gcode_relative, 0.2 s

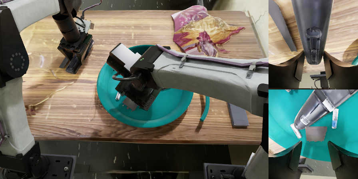R 232 30 55, 26 8 -96, -50 -84 -21, 69. L 403 270 39, 0 -1 -100, -29 -96 1, 48. Camera 7 -1 599, 43 5 -90, 5 -100 -2

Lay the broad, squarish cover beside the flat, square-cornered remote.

T1 G91 G1 X0.9 Y-0.1 Z-5.7 A0.1 B-0.1 C0.0 S68.6
T2 G91 G1 X-0.4 Y0.0 Z-4.4 A0.0 B0.0 C0.0 S4.0
